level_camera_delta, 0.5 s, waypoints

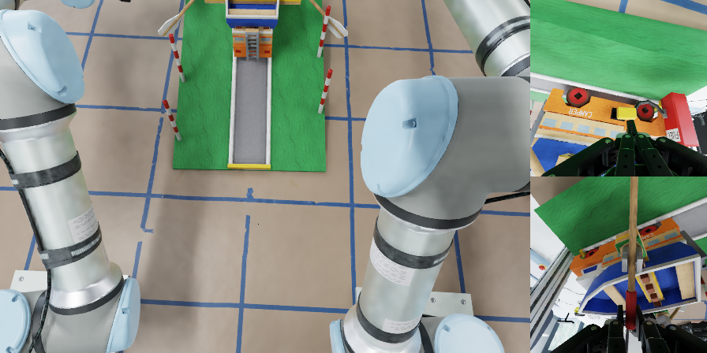R 32 610 764, -51 77 37, -44 13 -89, 17. L -169 731 825, 79 59 16, -20 0 98, 0. Camera 900, 1 92 39, 100 -1 0

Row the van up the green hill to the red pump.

R500501493500495499501 L500500500500500500501
